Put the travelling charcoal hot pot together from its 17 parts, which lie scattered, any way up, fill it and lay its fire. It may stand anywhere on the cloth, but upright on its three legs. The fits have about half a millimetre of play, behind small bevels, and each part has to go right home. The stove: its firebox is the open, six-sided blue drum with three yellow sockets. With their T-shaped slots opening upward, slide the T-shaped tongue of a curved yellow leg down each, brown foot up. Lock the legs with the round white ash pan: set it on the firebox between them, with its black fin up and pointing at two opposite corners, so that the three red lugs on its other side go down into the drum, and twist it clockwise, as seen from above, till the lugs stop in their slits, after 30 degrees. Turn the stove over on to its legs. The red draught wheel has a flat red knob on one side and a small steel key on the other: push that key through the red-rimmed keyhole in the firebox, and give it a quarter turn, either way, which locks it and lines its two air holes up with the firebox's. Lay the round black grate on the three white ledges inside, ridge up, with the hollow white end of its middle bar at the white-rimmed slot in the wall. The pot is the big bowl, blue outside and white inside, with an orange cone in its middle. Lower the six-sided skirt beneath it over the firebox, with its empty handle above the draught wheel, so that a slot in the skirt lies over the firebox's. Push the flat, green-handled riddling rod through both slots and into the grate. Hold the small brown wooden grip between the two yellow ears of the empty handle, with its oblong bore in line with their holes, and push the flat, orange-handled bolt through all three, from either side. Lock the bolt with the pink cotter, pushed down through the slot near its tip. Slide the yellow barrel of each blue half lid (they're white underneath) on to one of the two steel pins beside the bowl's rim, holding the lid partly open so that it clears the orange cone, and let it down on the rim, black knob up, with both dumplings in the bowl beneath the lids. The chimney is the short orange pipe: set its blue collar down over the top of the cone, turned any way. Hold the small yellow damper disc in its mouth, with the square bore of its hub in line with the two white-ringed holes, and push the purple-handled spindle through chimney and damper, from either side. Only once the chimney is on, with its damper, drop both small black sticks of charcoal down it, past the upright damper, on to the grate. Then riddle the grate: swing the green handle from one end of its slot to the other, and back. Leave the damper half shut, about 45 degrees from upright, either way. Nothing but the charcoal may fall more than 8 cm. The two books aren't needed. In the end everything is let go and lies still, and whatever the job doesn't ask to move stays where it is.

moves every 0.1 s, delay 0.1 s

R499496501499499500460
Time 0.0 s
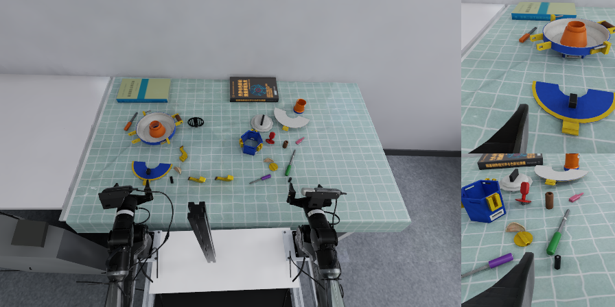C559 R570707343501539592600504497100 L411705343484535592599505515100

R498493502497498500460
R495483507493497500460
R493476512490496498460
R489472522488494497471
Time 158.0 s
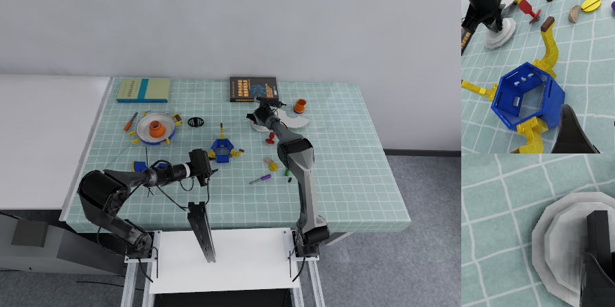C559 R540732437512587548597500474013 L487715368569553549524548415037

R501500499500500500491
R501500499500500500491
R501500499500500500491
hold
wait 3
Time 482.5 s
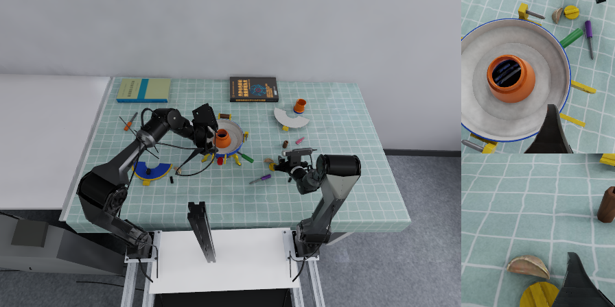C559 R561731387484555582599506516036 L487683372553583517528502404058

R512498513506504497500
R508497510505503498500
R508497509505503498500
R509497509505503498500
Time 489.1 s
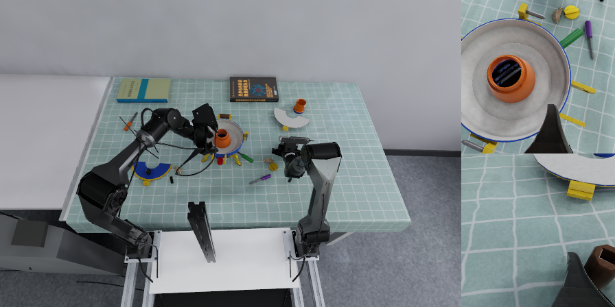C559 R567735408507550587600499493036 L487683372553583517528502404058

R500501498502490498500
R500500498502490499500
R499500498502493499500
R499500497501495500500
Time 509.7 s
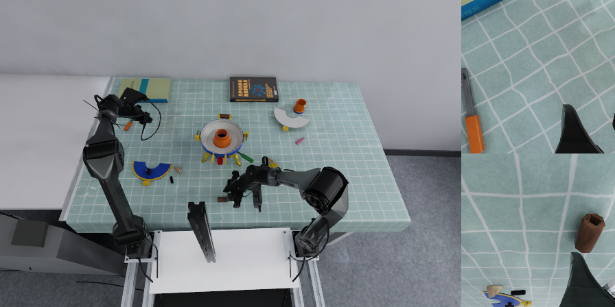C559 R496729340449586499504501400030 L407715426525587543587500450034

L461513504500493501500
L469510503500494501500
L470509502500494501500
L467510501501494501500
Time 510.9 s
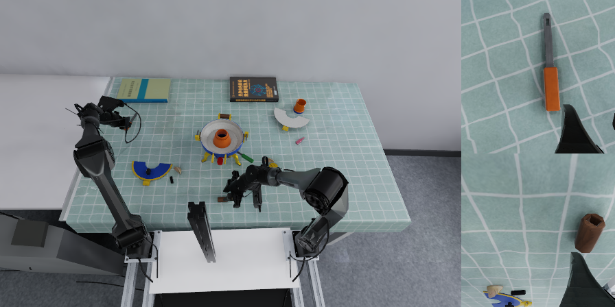C559 R496729340449586499504501400030 L379725427516588546595500468034

L490502499500498501500
L491502499
L492502499
L491502499501499501500
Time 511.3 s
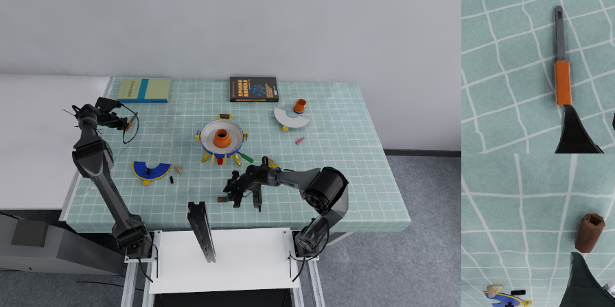C559 R496729340449586499504501400030 L377726426515588546595500470034

L491502500
L494501500
L497500501
hold
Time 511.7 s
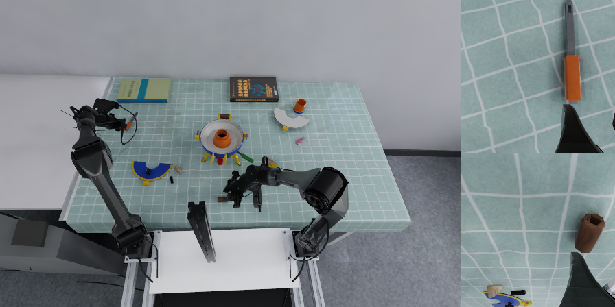C559 R496729340449586499504501400030 L374727426514588546596500471034

hold
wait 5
L501501502500499500500
L502502505
L503505510
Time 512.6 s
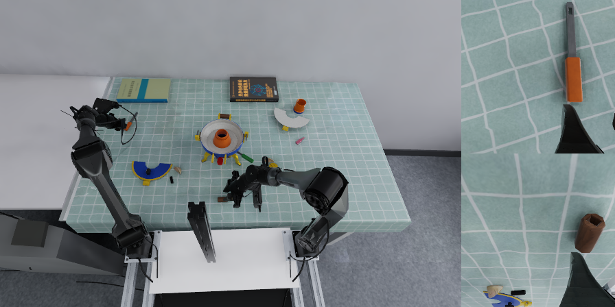C559 R496729340449586499504501400030 L374727426514587547596501471034

L504508514499498500500
L507511517
L508514517
L507511511
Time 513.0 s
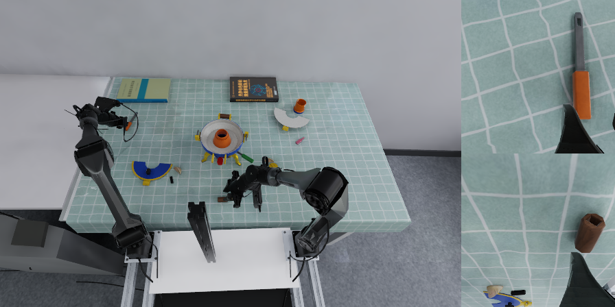C559 R496729340449586499504501400030 L374729431513587548596501473034

L505512507
L505512506497500500500
L505510506
L506510504
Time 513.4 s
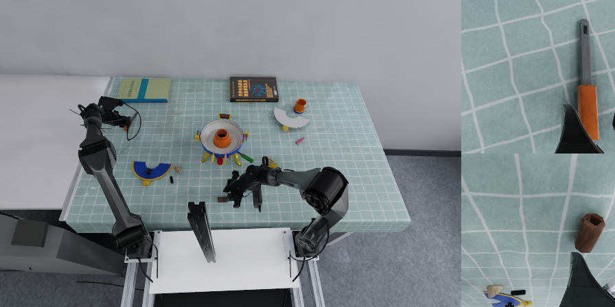C559 R496729340449586499504501400030 L374733435512587548596501474034

L506510502
L506510501
L505509500
L505508500
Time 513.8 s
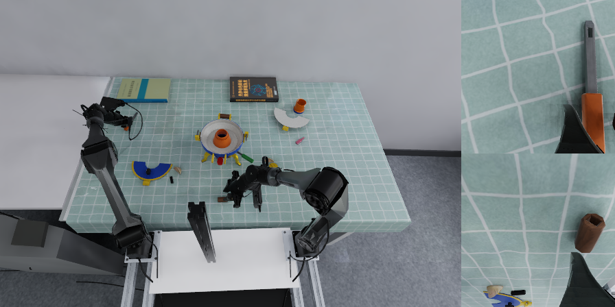C559 R496729340449586499504501400030 L375735436512587547597501474034

L505508501
L505507502
L505506501
L504504500
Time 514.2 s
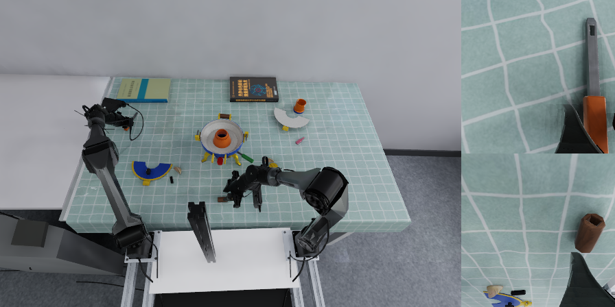C559 R496729340449586499504501400030 L376737437513588546596500474034

L503502500
L503501500
L503501500
L503502499
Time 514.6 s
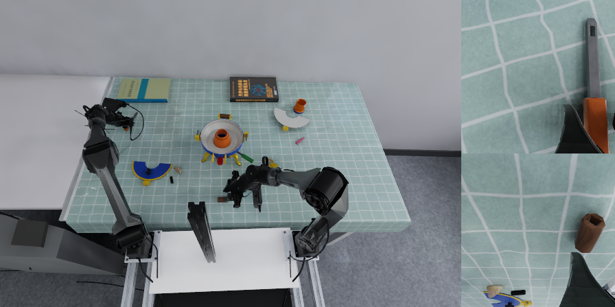C559 R496729340449586499504501400030 L376738437513588546596500474034

L503502499
L504502499
L504502499
L503502499
L503502499
L503502499
L503502498
L503501498
L503501499
L503501499
L503501499
L504501499
L503500499
L503500499
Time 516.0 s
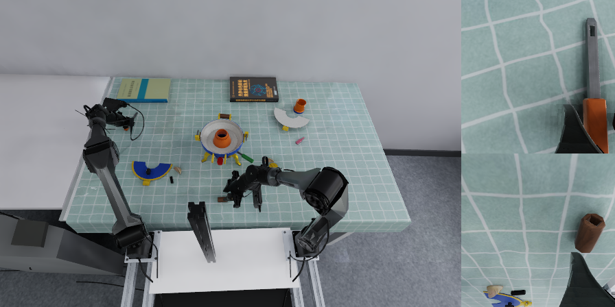C559 R496729340449586499504501400030 L376738437512588546596500473034

L502500498
L502500498
L502500498
L502500498
L502500498
L502500498
L502500498
L502500499
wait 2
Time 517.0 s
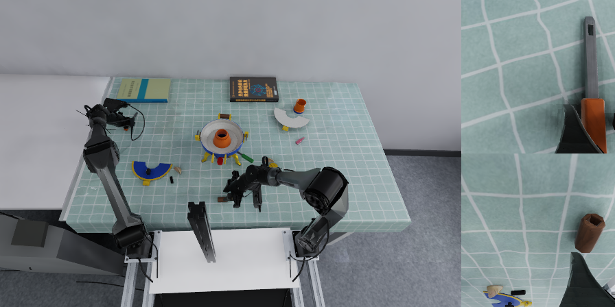C559 R496729340449586499504501400030 L376738437512588546596500473034

hold
hold
L500499499500500500466
L500499499500500500466
L500499499500500500481
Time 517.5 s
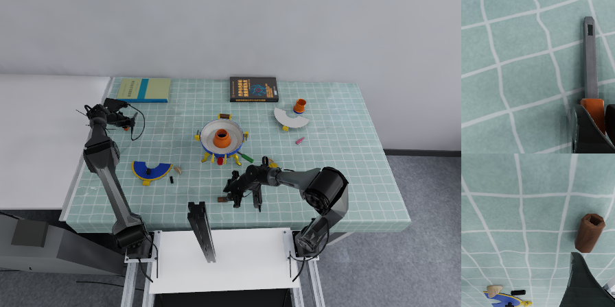C559 R496729340449586499504501400030 L376738437512588545596500473017

L500499499500500500486
L500499499500500500486
L500499500500500500486
hold
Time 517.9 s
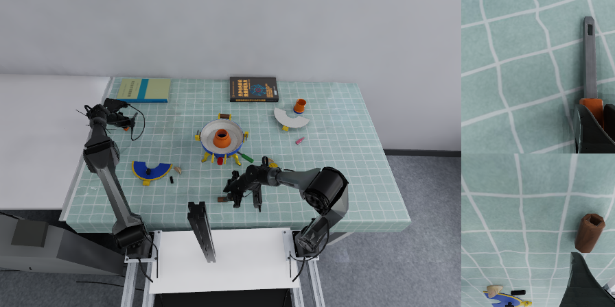C559 R496729340449586499504501400030 L377738437512588545596500473015

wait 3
L499496500
L499493499
L499485498
L498477498
L498472498
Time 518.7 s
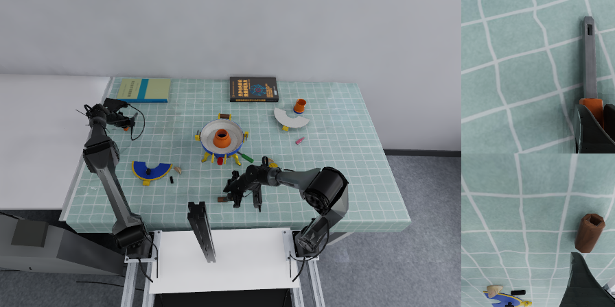C559 R496729340449586499504501400030 L377737436513589544596499473015

L497469498
L497474499
L497480499
L497487500
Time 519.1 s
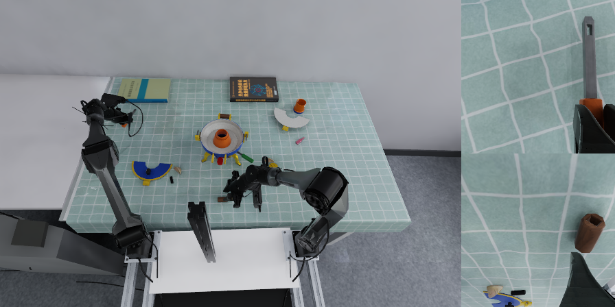C559 R496729340449586499504501400030 L378729436513589544596500472015

L496492500
L496494501
L496494501
L496494501
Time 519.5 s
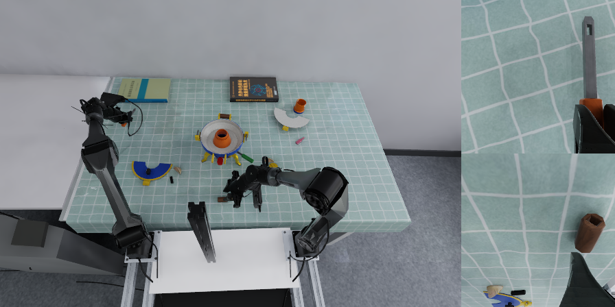C559 R496729340449586499504501400030 L378728435513589544596499472015

L496494501
L496494501
L496494501
L496494501
L496495501
L497496501
L498498501
hold
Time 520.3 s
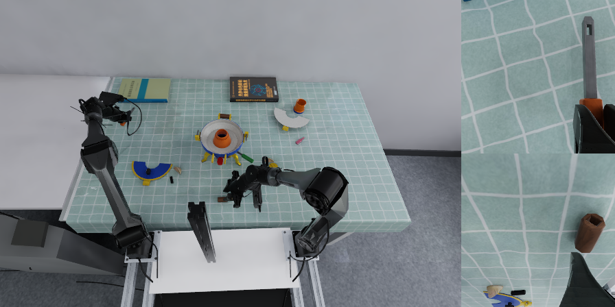C559 R496729340449586499504501400030 L377727436513588545596500473015

hold
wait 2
L506501499500502500490
L512502498500505501490
L526502495499510501490
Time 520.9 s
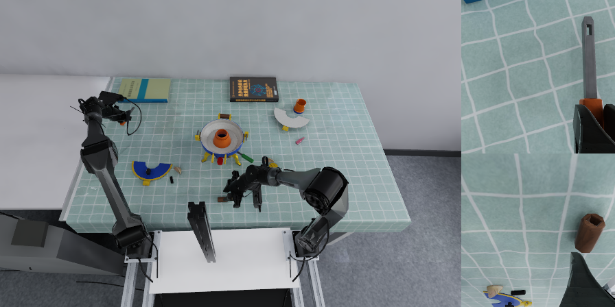C559 R496729340449586499504501400030 L377727435513588545596500473015

L537502494499515501490
L546502493500518501490
L550501492500519500490
L543501493501516500490
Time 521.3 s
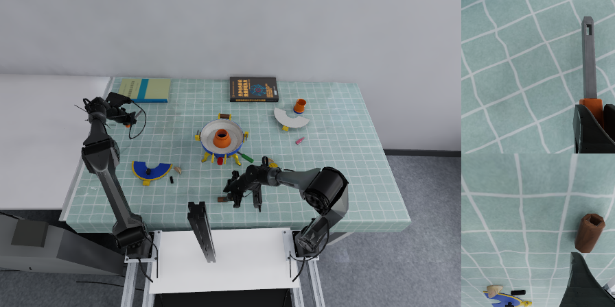C559 R496729340449586499504501400030 L387727432518590540591500459015

L541501492501516500490
L542501489501517500490
L538501490501515500490
L540501488501516500490
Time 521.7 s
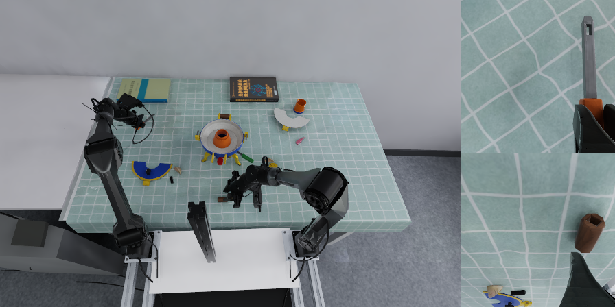C559 R496729340449586499504501400030 L399727428525590536582500443015

L542502485501517499490
L538502486501515499490
L539502484501516499490
L540502481502516499490
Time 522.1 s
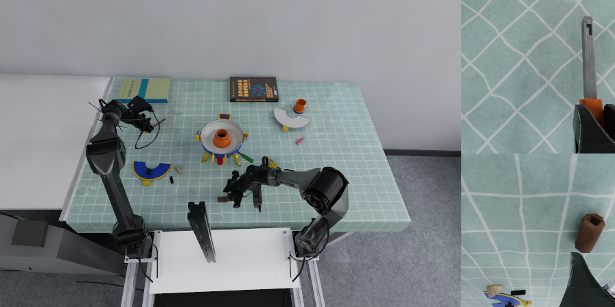C559 R496729340449586499504501400030 L411727422531590531571500429015

L536502483502514499490
L533506485502513499490
L528508487501511499490
L522508490501508499490
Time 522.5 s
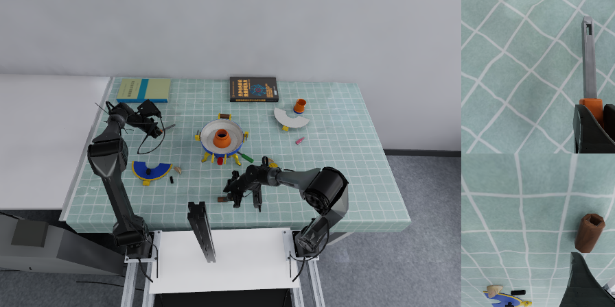C559 R496729340449586499504501400030 L421727416536590526559500419015

L516512494501505499490
L511514498501503499490
L509514500
L508515500
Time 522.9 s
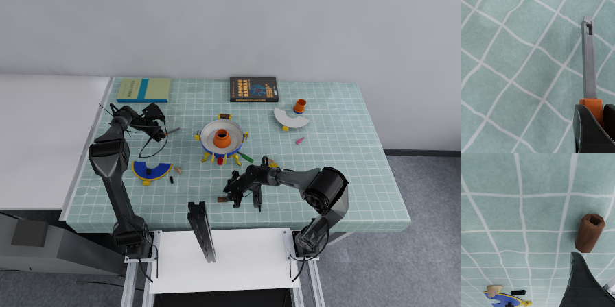C559 R496729340449586499504501400030 L424729414538589525554501416015

L508517500
L507518499
L507518499
L507517499
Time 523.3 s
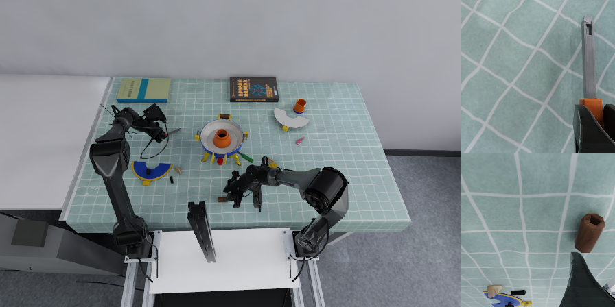C559 R496729340449586499504501400030 L425732415538589526554502416015

L507517499
L506515498
L506513497
L506510497
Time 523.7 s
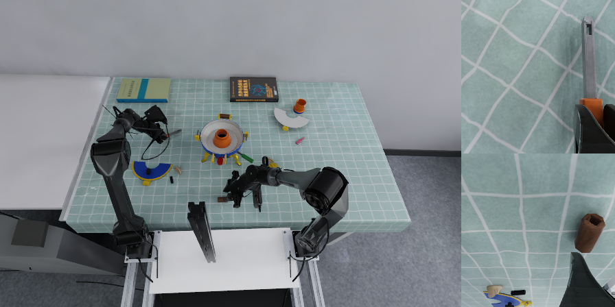C559 R496729340449586499504501400030 L425734415538589526553502416015

L506510498
L506509498
L506509498
L506509498
L505509498
L506509498
L505508498
L504507498
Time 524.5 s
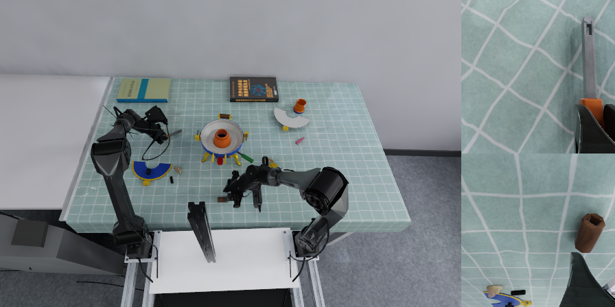C559 R496729340449586499504501400030 L426734415538589525553501415015

L503507498
L503507498
L503507498
L503507498
L503507498
L503505499
L502503499
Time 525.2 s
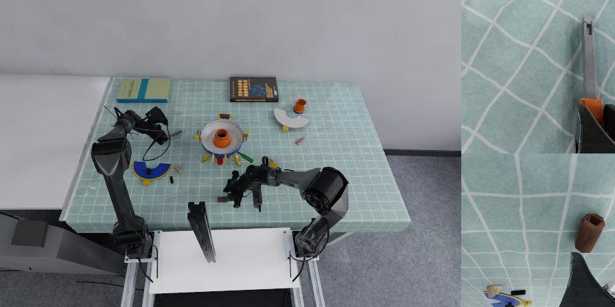C559 R496729340449586499504501400030 L426736415538589525553501415015

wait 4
L500501500
L500503500
L500505500
L499506500
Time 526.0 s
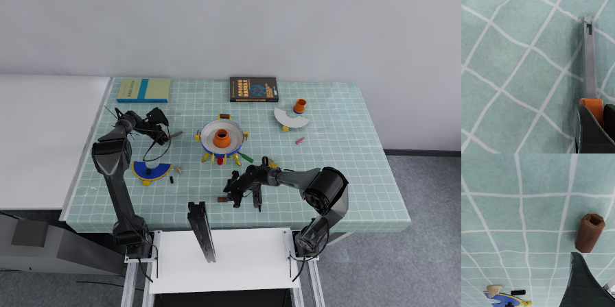C559 R496729340449586499504501400030 L427737414539589525553500415015

L499506500
L499504500
L499503500
L499502500
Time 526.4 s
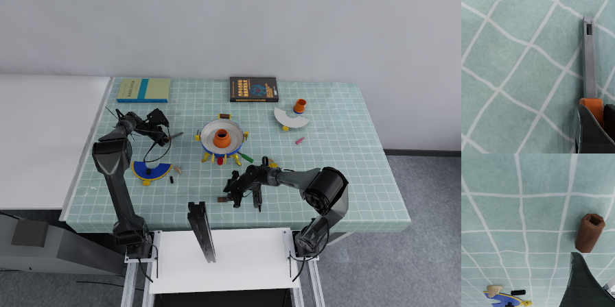C559 R496729340449586499504501400030 L427738414539589525553500415015

hold
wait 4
L499500500500500500514
L499500500500500500512
L499500500500500500508
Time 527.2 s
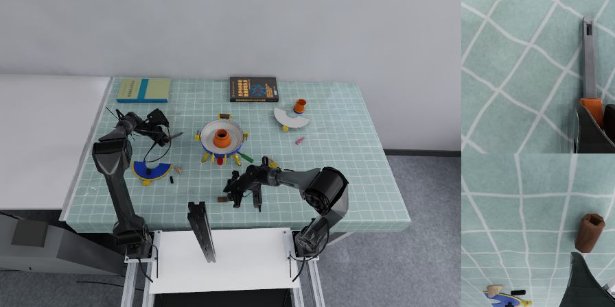C559 R496729340449586499504501400030 L427738415539589525553500415022

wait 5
L499497498
L498494497
L495487495
L492480494
